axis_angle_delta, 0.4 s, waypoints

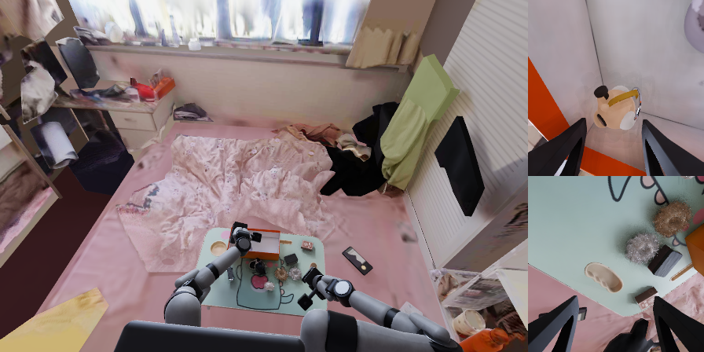R 343 -208 133, 39 16 -91, 53 77 37, 60. L 590 147 47, 40 30 -87, -92 10 -38, 45. Camera -122 -30 1197, 71 4 -71, 7 -100 2

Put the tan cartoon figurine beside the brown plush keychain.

right position: 0.2 -0.2 0.1; rotation: 0.34 0.87 -0.35 0.7; gripper: 6.2
left position: 0.1 -0.4 -1.7; rotation: -0.43 0.22 -0.87 0.8; gripper: 4.4
